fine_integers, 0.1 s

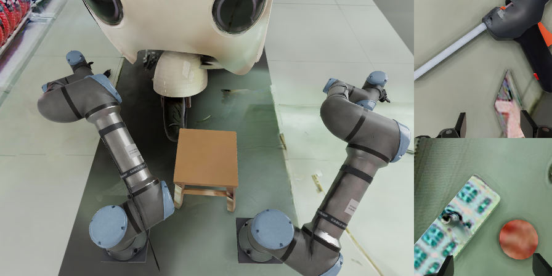R 644 -865 105, 8 -24 -97, -93 -35 1, 87. L 802 607 76, 19 10 -98, 53 -85 2, 63. Camera -155 -35 1100, 54 -1 -84, 1 -100 2
64398,-86473,10527,24460,-16850,3018,8694,80239,60680,7632,-29646,-8513,-3212,6339

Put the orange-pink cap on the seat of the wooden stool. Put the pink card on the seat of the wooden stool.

60132,-89354,9196,28060,-13886,361,8715,80247,56286,6010,-28448,-13127,-247,6350
